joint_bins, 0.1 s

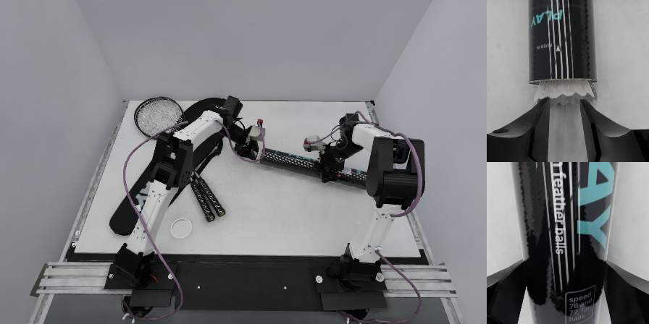R joints -7 112 75 -48 -25 -77, 365 -297 29, 11 42 -90, 97 -26 0, 68. L joints -27 149 130 -54 53 74, 442 -39 43, -19 -79 -58, -95 30 -10, 33. Camera -163 -7 854, 57 1 -82, 1 -100 -1

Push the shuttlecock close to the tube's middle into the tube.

128 128 128 128 128 128 118 127 128 128 130 128 126 94
